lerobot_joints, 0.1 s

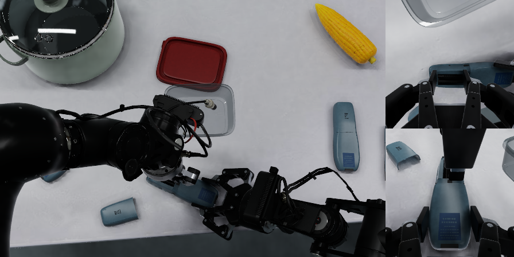R joints 38 -23 -4 84 -129 -7 0, 283 0 19, 30 77 -57, 93 -36 0, 53. L joints -90 -5 37 -71 16 -27 31, 321 74 30, 1 0 -100, -36 -93 0, 46. Camera 147 11 877, 30 1 -95, 2 -100 -1
{"right_j1.pos": 38.0, "right_j2.pos": -23.0, "right_j3.pos": -4.1, "right_j4.pos": 83.8, "right_j5.pos": -128.6, "right_j6.pos": -6.9, "right_j7.pos": -0.4, "right_grip.pos": 60, "left_j1.pos": -90.5, "left_j2.pos": -5.0, "left_j3.pos": 37.0, "left_j4.pos": -71.3, "left_j5.pos": 16.2, "left_j6.pos": -27.3, "left_j7.pos": 31.3, "left_grip.pos": 53}

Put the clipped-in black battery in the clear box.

{"right_j1.pos": 38.0, "right_j2.pos": -23.0, "right_j3.pos": -4.1, "right_j4.pos": 83.8, "right_j5.pos": -128.6, "right_j6.pos": -6.9, "right_j7.pos": -0.4, "right_grip.pos": 14, "left_j1.pos": -90.5, "left_j2.pos": -4.9, "left_j3.pos": 37.1, "left_j4.pos": -71.7, "left_j5.pos": 15.9, "left_j6.pos": -26.8, "left_j7.pos": 31.4, "left_grip.pos": 39}
